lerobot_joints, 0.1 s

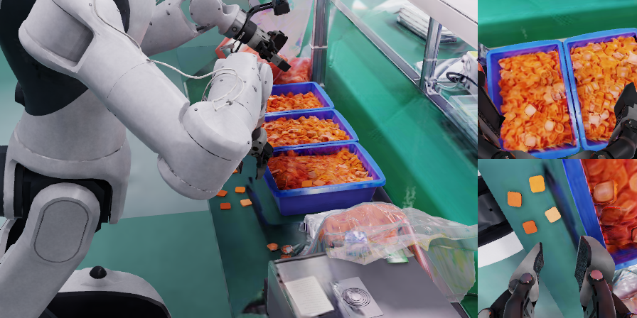R joints -26 -45 6 -118 -31 6 69, 309 -66 99, 12 28 -95, 93 -36 1, 36. L joints 89 -83 -94 -126 79 -6 -63, 460 262 214, 81 -7 -58, -11 -99 -3, 121. Camera 107 -1176 787, 14 85 -51, 99 -16 0
{"right_j1.pos": -26.3, "right_j2.pos": -45.5, "right_j3.pos": 6.0, "right_j4.pos": -117.9, "right_j5.pos": -31.4, "right_j6.pos": 6.0, "right_j7.pos": 69.3, "right_grip.pos": 30, "left_j1.pos": 89.1, "left_j2.pos": -83.4, "left_j3.pos": -94.2, "left_j4.pos": -126.2, "left_j5.pos": 79.1, "left_j6.pos": -5.8, "left_j7.pos": -63.1, "left_grip.pos": 100}

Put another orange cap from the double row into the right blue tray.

{"right_j1.pos": -28.9, "right_j2.pos": -45.3, "right_j3.pos": 2.9, "right_j4.pos": -120.0, "right_j5.pos": -35.4, "right_j6.pos": 7.9, "right_j7.pos": 68.0, "right_grip.pos": 30, "left_j1.pos": 89.1, "left_j2.pos": -83.4, "left_j3.pos": -94.2, "left_j4.pos": -126.2, "left_j5.pos": 79.1, "left_j6.pos": -5.8, "left_j7.pos": -63.1, "left_grip.pos": 100}
